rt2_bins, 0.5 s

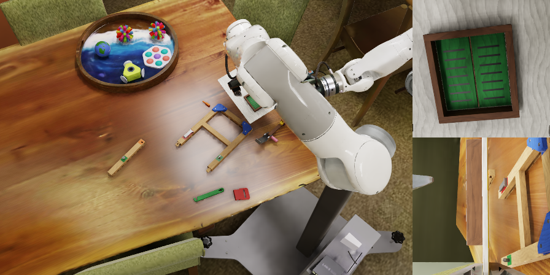R 347 -51 120, 50 85 -18, 0 -20 -98, 3. L 430 13 179, 1 -27 -96, 38 89 -24, 77. Camera -33 693 1204, 36 -36 -86, -71 -70 0

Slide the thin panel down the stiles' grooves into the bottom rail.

0 128 128 128 128 128 128 255 129 125 130 133 131 139 12
